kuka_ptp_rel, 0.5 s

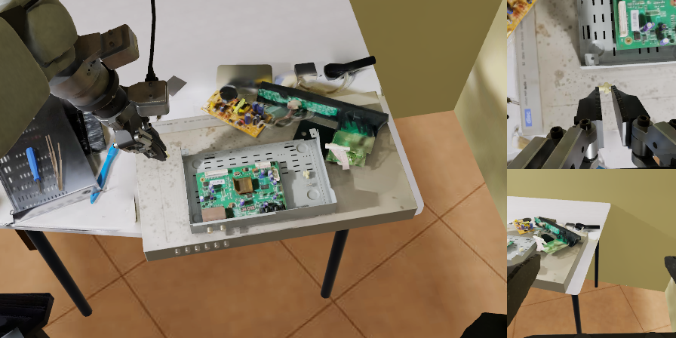R joints -100 63 72 133 40 -31 -26, 420 -332 227, 93 26 -27, 27 -96 0, 100. L joints -43 -69 112 -50 -70 3 63, 645 162 97, 3 -35 -94, -100 -4 -1, 10. Camera 106 86 887, 53 -6 -85, -12 -99 0

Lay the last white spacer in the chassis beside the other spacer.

L: PTP_REL {A1 -1.62, A2 0.48, A3 -2.01, A4 -6.54, A5 -3.12, A6 9.83, A7 -7.57}
L: GRIP(0.0)
